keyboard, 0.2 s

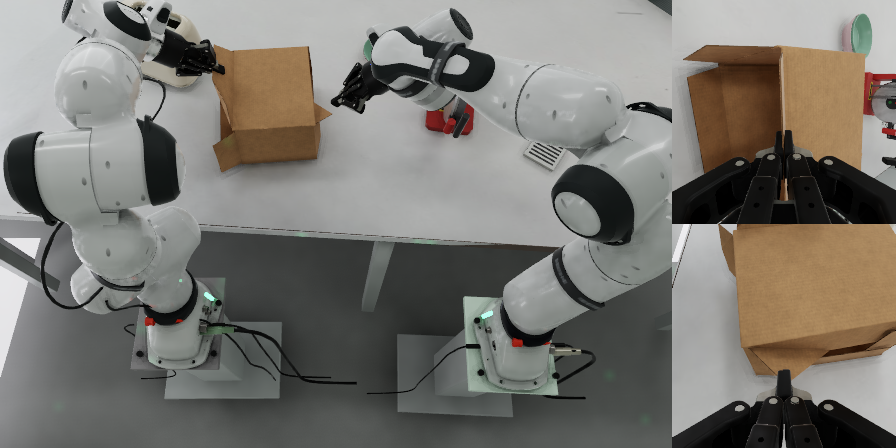R 13 952 732, -66 75 5, 8 0 100, 0. L -266 955 825, 66 73 20, 74 -67 1, 4. Camera 1129, 1 91 41, 100 -1 0

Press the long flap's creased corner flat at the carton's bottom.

R> f17 s5 L> x3
